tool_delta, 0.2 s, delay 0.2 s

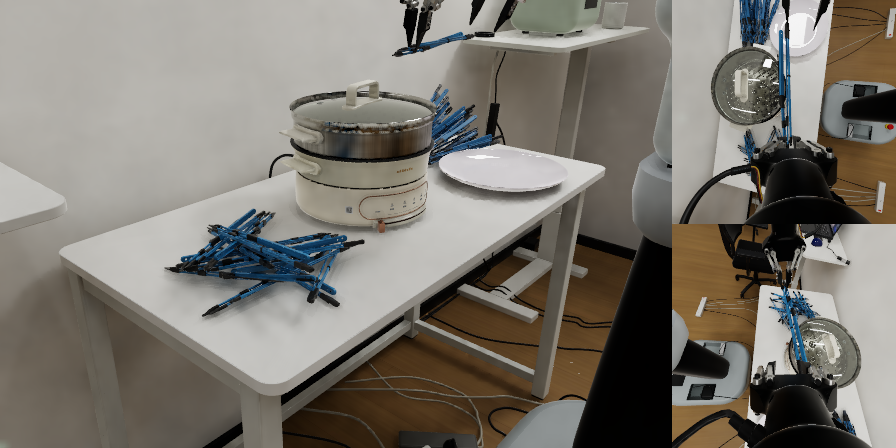R 269 102 1141, -43 87 -25, -72 -17 67, 51. L 122 117 971, -8 98 18, 82 17 -54, 12. Camera 483, 0 40 92, 100 0 0

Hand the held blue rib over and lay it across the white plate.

R541497495500501499499 L540509476499504515488
